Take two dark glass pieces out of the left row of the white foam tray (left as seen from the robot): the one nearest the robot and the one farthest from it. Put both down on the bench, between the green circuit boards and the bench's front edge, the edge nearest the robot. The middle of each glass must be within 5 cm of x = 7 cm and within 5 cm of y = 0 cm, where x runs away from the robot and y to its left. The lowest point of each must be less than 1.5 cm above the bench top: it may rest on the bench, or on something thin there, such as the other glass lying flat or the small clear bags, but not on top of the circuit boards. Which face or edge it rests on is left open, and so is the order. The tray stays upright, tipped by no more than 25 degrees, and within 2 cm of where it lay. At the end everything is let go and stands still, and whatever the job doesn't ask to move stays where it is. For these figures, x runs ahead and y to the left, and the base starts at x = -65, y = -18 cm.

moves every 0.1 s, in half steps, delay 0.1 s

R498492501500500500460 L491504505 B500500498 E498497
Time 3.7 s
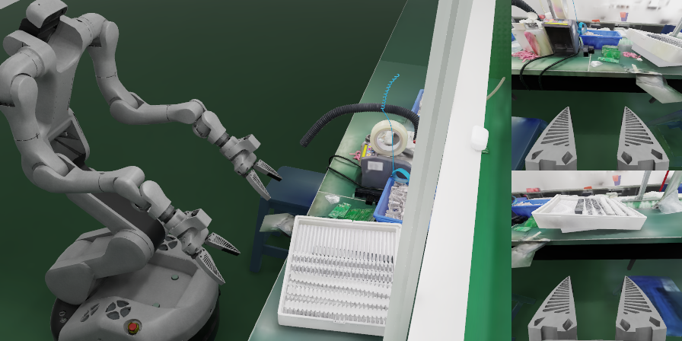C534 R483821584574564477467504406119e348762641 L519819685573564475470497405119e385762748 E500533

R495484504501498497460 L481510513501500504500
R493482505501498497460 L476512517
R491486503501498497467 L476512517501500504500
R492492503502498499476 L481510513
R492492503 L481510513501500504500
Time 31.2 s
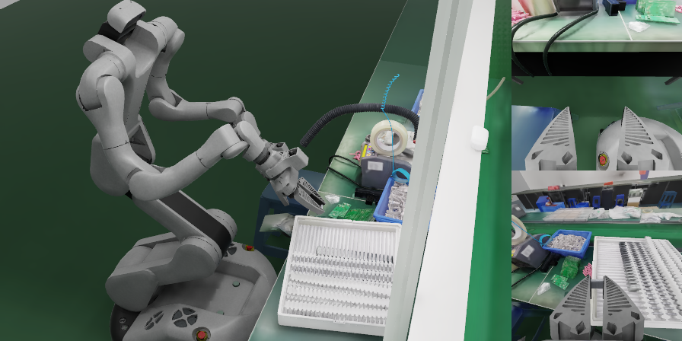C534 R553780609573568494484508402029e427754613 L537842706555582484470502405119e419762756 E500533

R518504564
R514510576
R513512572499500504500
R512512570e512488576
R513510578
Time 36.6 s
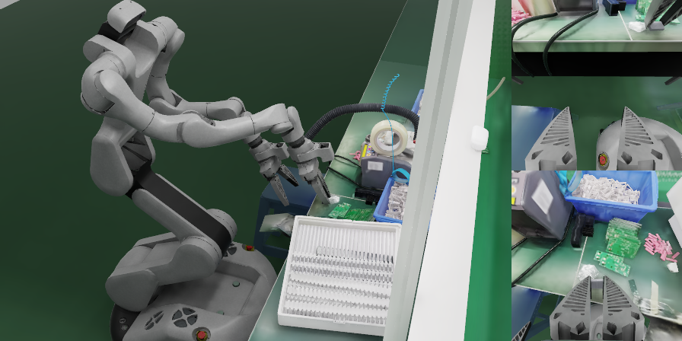C534 R565814662546588492482501402029e452728648 L537842706555582484470502405119e419762756 E500533

R498500505
R498500505
R497500503500500500514
R497500503500500500510
R497500503500498500506
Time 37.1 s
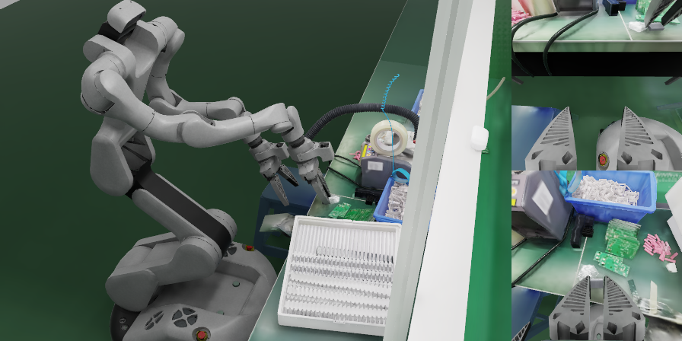C534 R565814662546588492482500402035e452728649 L537842706555582484470502405119e419762756 E500533

hold
hold
hold
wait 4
R498476501
R496450499
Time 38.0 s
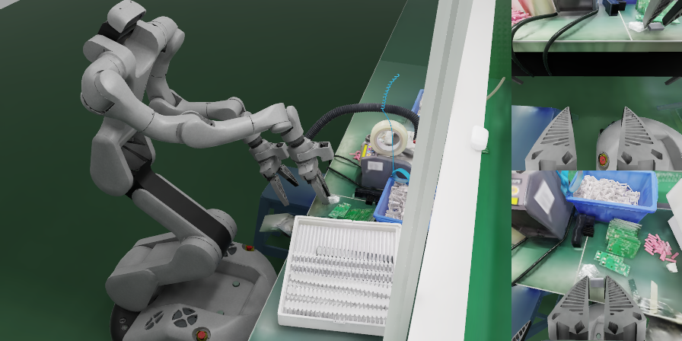C534 R564813662546588492483500401038e451729649 L537842706555582484470502405119e419762756 E500533

R501434496501500491500
R504432492500500483500
R502450487497500473500
R501464491495498468500
R502474480494500466507
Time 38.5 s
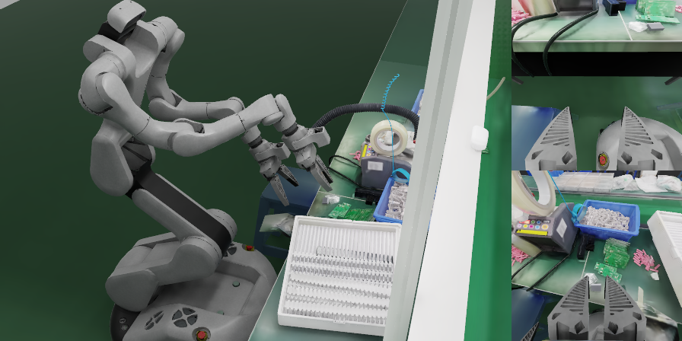C534 R566797661559580492484501401038e443737650 L537842706555582484470502405119e419762756 E500533

R506470468496502465507
R511468460496500463507
R514466455494500464500
R517468441494502464505e433546456
R522468435493502462500e435540455
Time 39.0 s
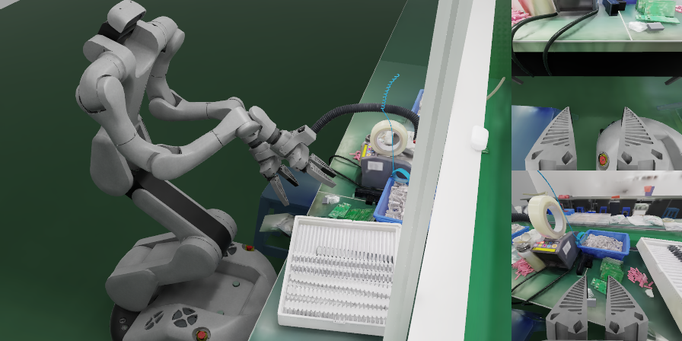C534 R568788655582557490487502401047e426754639 L537842706555582484470502405119e419762756 E500533

R519482434495502474506
R522488424495502487500
R528482418494504489500
R522480443495504491500
R520488444495502493500
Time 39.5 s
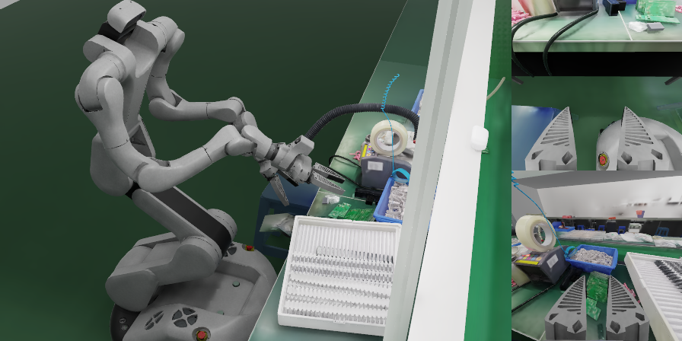C534 R573784641590543488487500401052e419759629 L537842706555582484470502405119e419762756 E500533

R527488431497502492500
R531488413495504491500
R522488441495504493500
R521488440495504493505
R528486431497502492505
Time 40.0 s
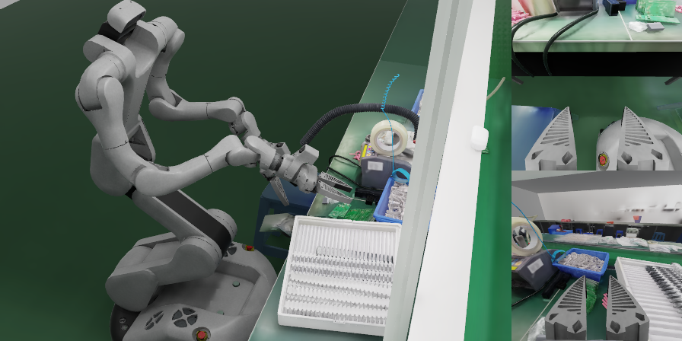C534 R578784628591538487487499401053e420759622 L537842706555582484470502405119e419762756 E500533

R531486413495504491500
R522488441495504493500
R520488442496502495500
R527486431495502493500
R531486415495504491500e510492481
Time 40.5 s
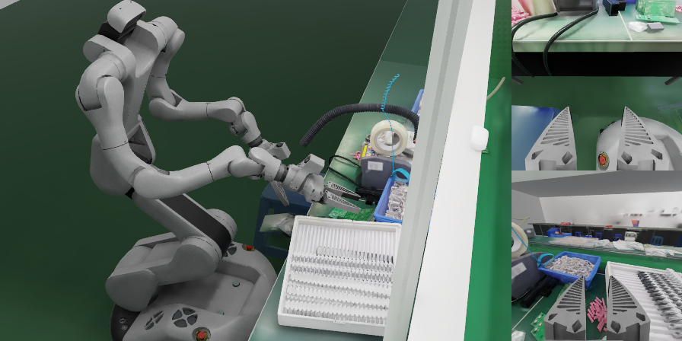C534 R583784615593534486486498401056e421758617 L537842706555582484470502405119e419762756 E500533

R520486442495502493500
R519488445497502492506
R527490431495502491506
R529488415494504489500
R520486442495504493500
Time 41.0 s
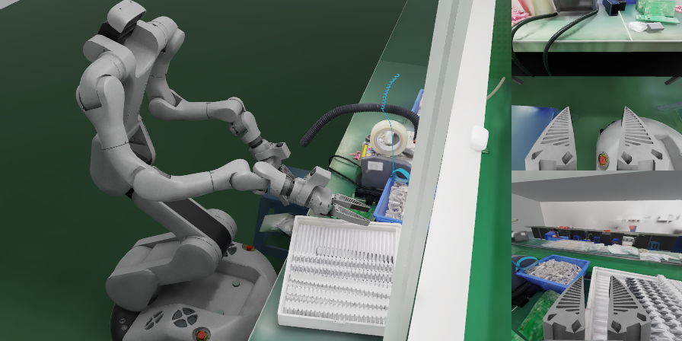C534 R588783600595529485485496401061e423756613 L537842706555582484470502405119e419762756 E500533

R520490442496502495500
R527494433496502495500
R529494415496504495500
R520490444
R519492447
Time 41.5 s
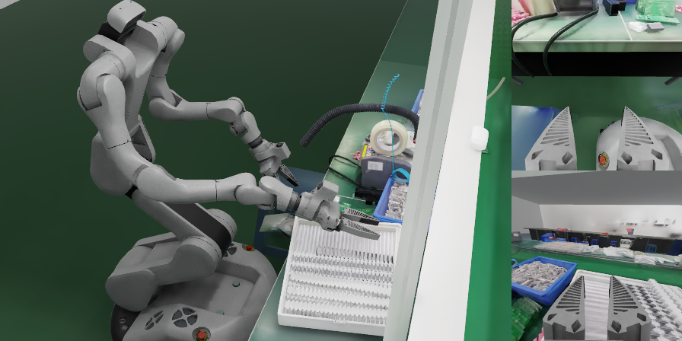C534 R593785586595526483484495401061e428753610 L537842706555582484470502405119e419762756 E500533

R522498443
R521498440
R519494451
R517492464
R515490469
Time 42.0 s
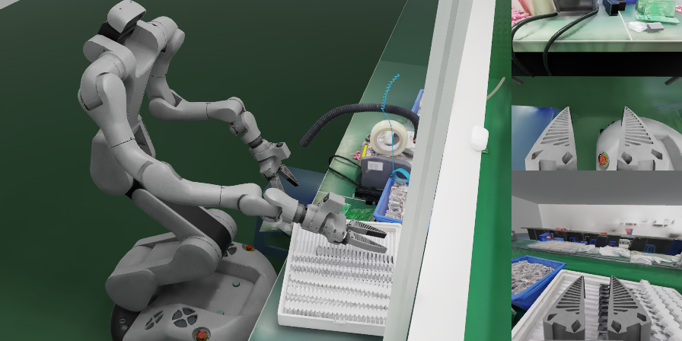C534 R597788575595526483484494401061e433749608 L537842706555582484470502405119e419762756 E500533

R512490474
R511492477
R510492481
R509490484
R508490487
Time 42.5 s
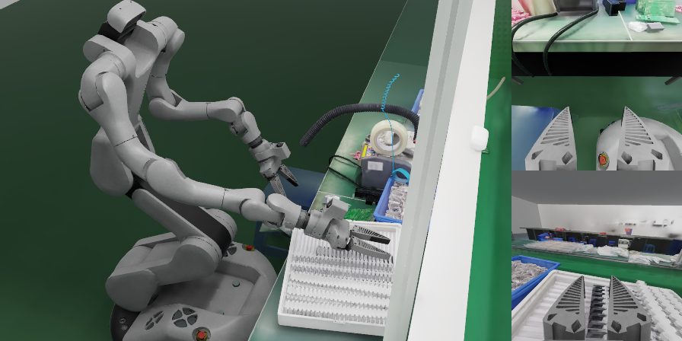C534 R598789571595526483483494402061e437746608 L537842706555582484470502405119e419762756 E500533

R508490487
R508490487
R509490488
R507490491
R505488496
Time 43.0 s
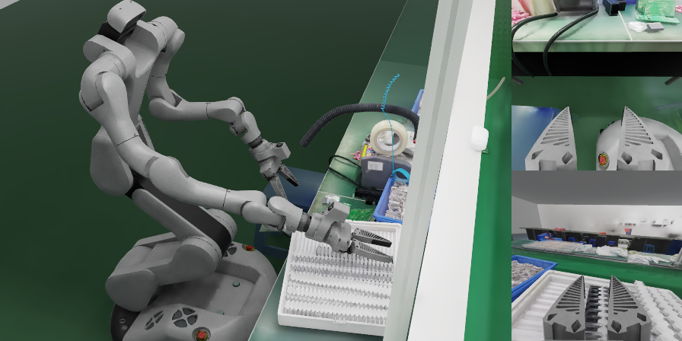C534 R599789568595526482483494402061e439745608 L537842706555582484470502405119e419762756 E500533

R506488498
R504490499
R503490497
R504492499
R504492499
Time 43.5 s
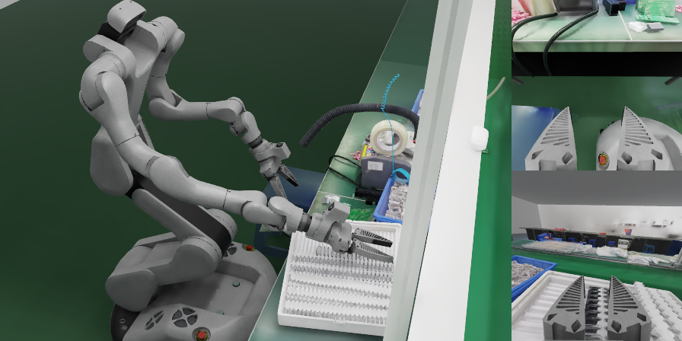C534 R599789568595525482483494402061e439745608 L537842706555582484470502405119e419762756 E500533

R502496499
hold
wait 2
R501504497500500500495
R502508495500500500495
R502508495500500500492
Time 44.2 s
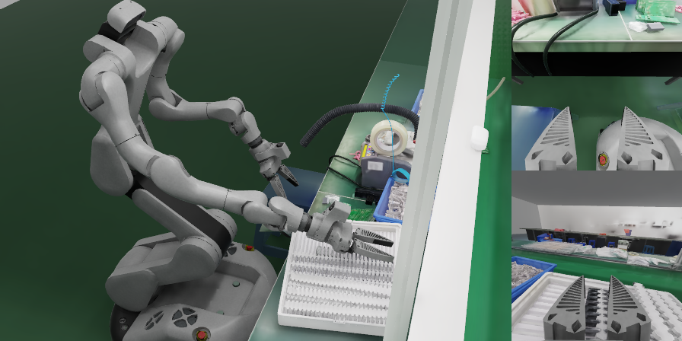C534 R600789567595525482483494402057e440744609 L537842706555582484470502405119e419762756 E500533

R503506497500500500492
R504506501500498500492
R505508502500498500492
R503510503500500500492
R502506506500500500494
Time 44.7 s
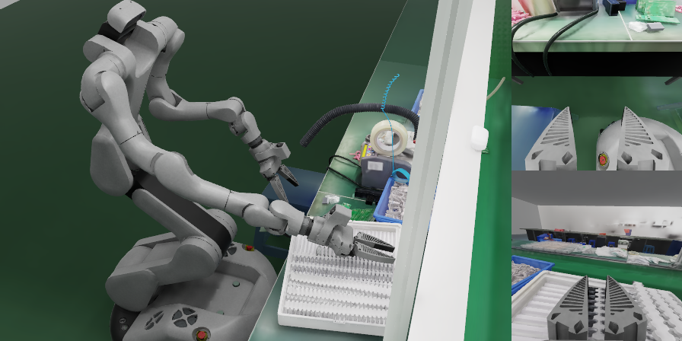C534 R601790566595525482483494402040e443742610 L537842706555582484470502405119e419762756 E500533

R502502506
R501502504
R499502504
R500502506
R499504504
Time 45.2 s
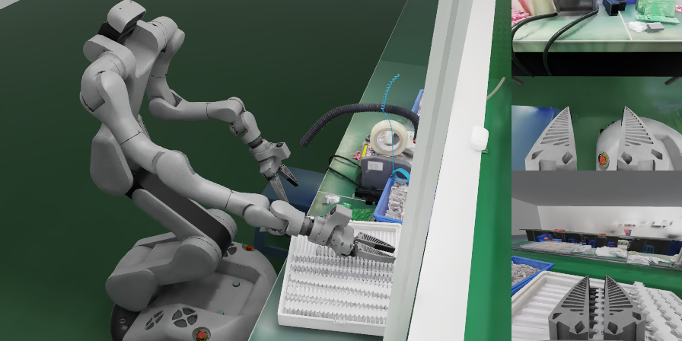C534 R601790566595524482483495402036e444741611 L537842706555582484470502405119e419762756 E500533

R498506501
R498504501
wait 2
R500506500
R500510500
R503502503
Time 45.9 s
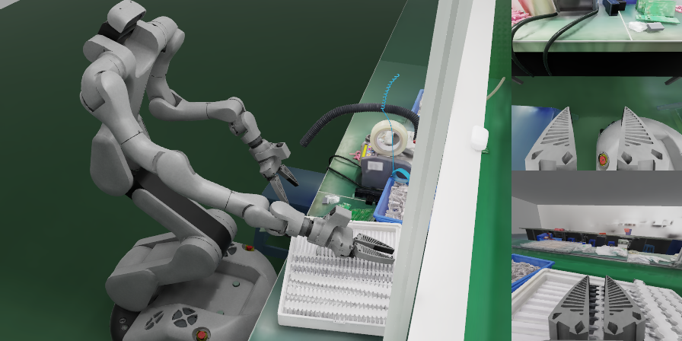C534 R601792566595525482483494402036e444741611 L537842706555582484470502405119e419762756 E500533

R503502503
R501506504
R501504504
R501502504
R501502504
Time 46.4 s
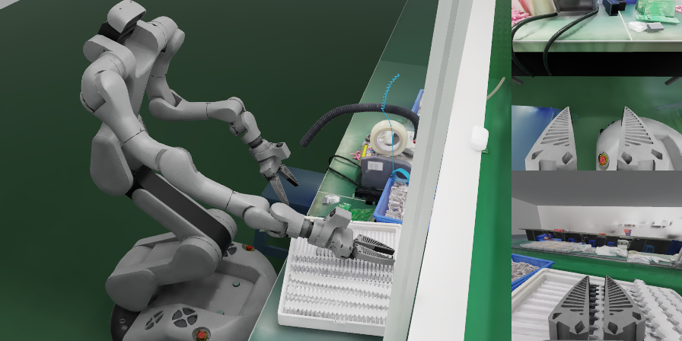C534 R601793566595524482483494402036e446740612 L537842706555582484470502405119e419762756 E500533

R501504504
R499502504
R499502504
R498506501
R497506499
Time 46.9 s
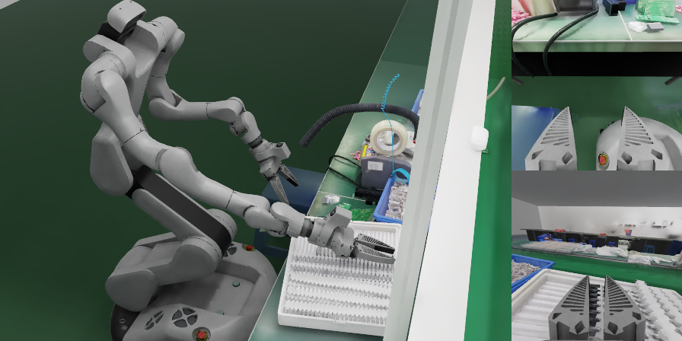C534 R601792567595524482483494402036e446740612 L537842706555582484470502405119e419762756 E500533

hold
hold
hold
R499502504
R500502506
R500504506
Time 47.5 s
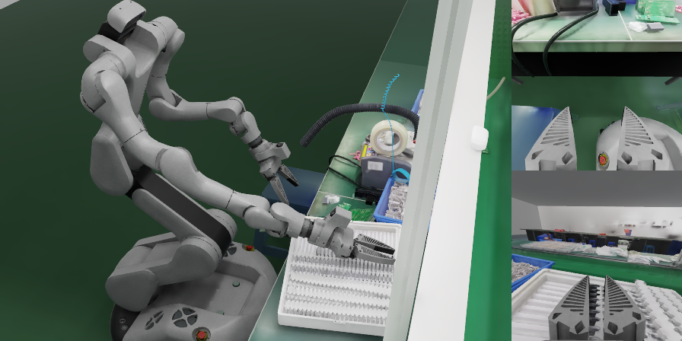C534 R601792567595524482483494402036e446740612 L537842706555582484470502405119e419762756 E500533

R500504506
R501504508
R501504508
R500504511
R499504509
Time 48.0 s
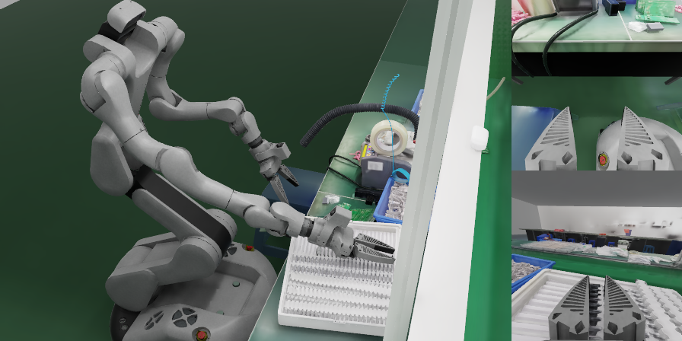C534 R601792568595524482483494402036e446740613 L537842706555582484470502405119e419762756 E500533

R498506507
R499506504
R499506504
R500506506
R498506505
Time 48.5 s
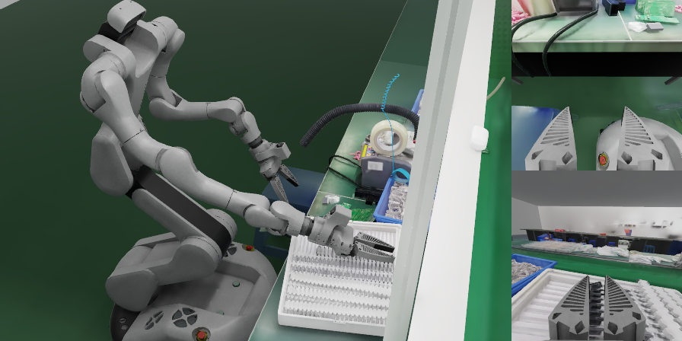C534 R601793569595524482483494402036e446740613 L537842706555582484470502405119e419762756 E500533

R498508505
R497508503
R499508503
R498508501
R498508501
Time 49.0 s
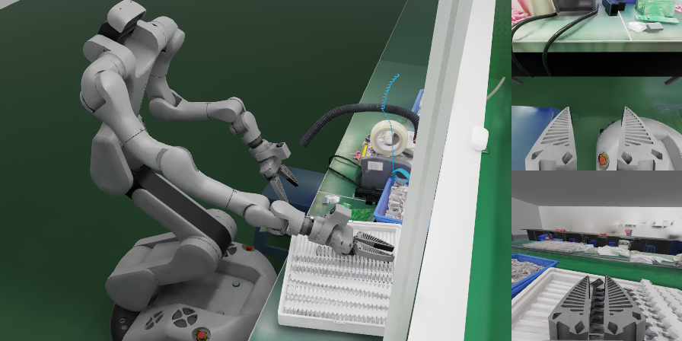C534 R602793571596524483484494402036e446740614 L537842706555582484470502405119e419762756 E500533

R497506499
R499502496
hold
hold
hold
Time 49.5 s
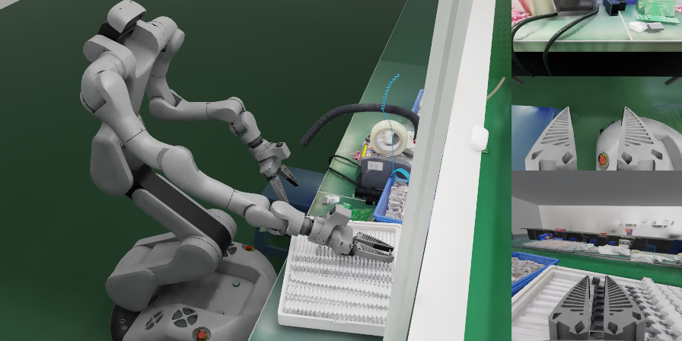C534 R601795572595525483484494401036e446740614 L537842706556582484470502405119e419762756 E500533

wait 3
R500490500
R500484500
R497490503512500504500
R496498501525500510500
R498498505527500512500
R498498505527500512500
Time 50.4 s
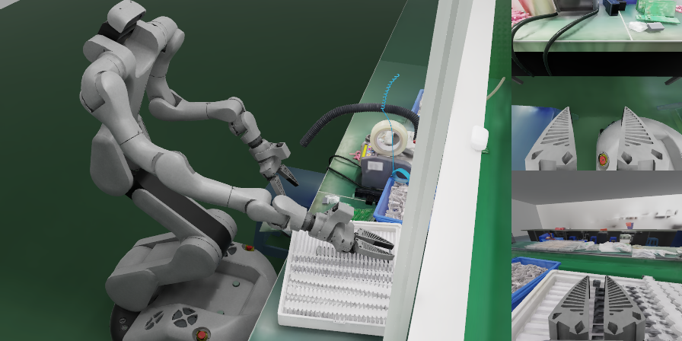C534 R601793572594531485483503401036e443742611 L537842706556582484470502405119e419762756 E500533

R499496504517498507500
R503492501
R503494501
R503494501
R503494501
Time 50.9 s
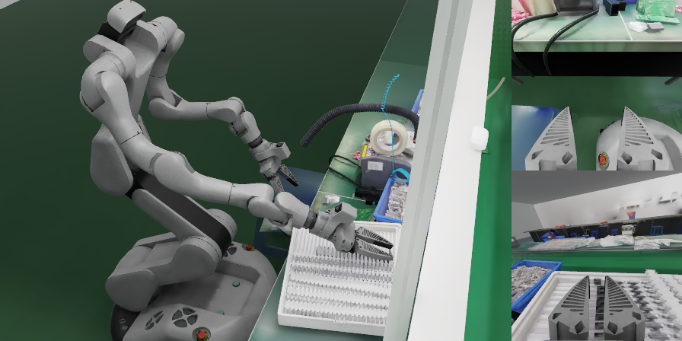C534 R601794573592537489484511402036e443741609 L537842706556582484470502405119e419762756 E500533

R503494501
R502494499
R502494499
R500496500
hold
hold
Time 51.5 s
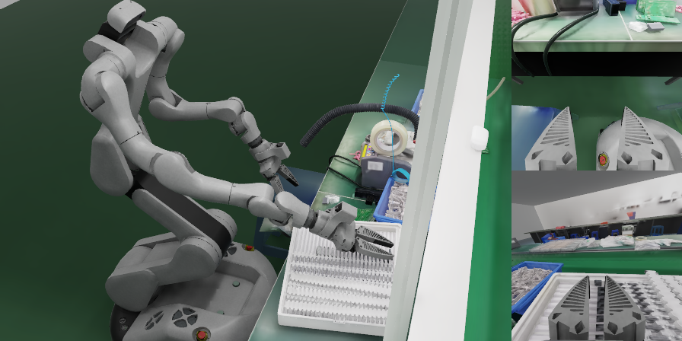C534 R601793573593536489484512402036e443741609 L537842706556582484470502405119e419762756 E500533

hold
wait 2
R500502500500500500495
R500502500500500500495
R500500500500500500492
R501498502500500500492
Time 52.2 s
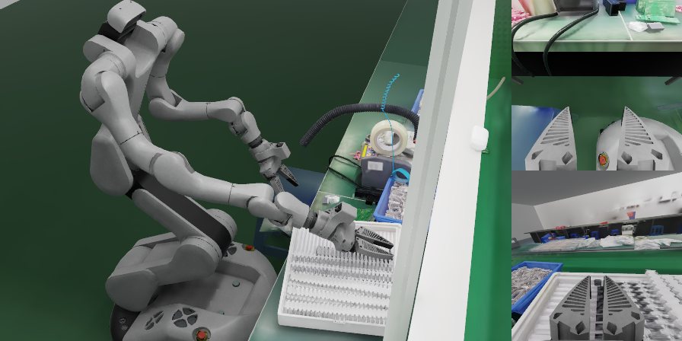C534 R601793572593536489484512402029e443741609 L537842706556582484470502405119e419762756 E500533

R501498502500500500492
R500500500500500500492
R500502500500500500492
R500502500500500500493
R500502500500500500495
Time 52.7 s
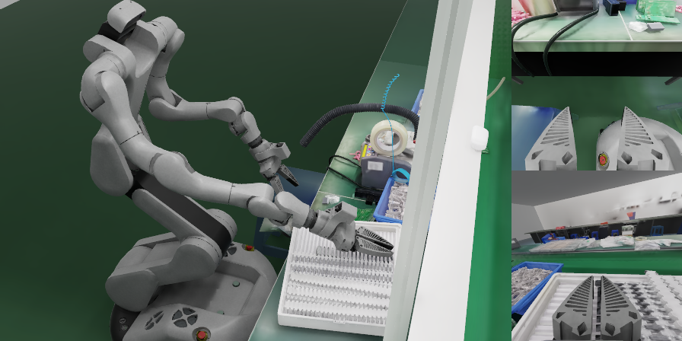C534 R601793573593536489484512402017e443741609 L537842706556582484470502405119e419762756 E500533

R500500500500500500495
R500500500500500500506
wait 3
R500496500
R499492498
R501484497
R501480496
